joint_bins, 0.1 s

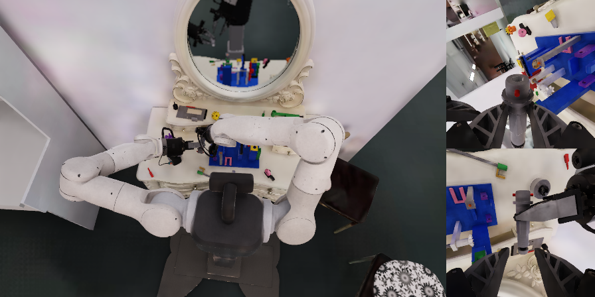R joints 61 -83 -39 -115 29 1 29, 372 101 282, 41 33 -85, -1 93 36, 35. L joints -54 -19 88 -113 56 -15 43, 360 133 214, 27 -92 -29, 38 38 -84, 20. Camera -199 12 1242, 47 2 -88, 6 -100 1

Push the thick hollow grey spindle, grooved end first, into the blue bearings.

128 128 128 128 128 128 128 110 129 128 127 128 128 129 128 0
